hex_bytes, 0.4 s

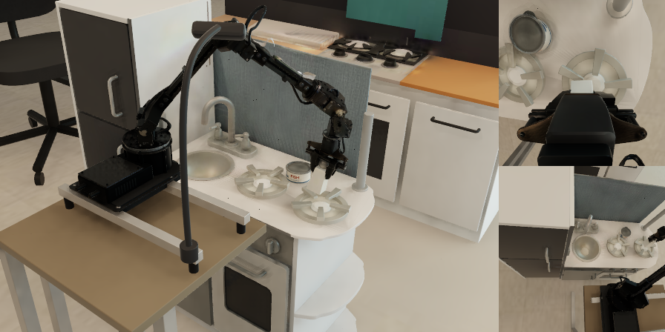R 167 632 1074, -12 99 11, 81 16 -56, 30. Camera 732, 0 50 87, 100 0 0

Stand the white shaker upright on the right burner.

7EA85E84E8197CE81BFFF
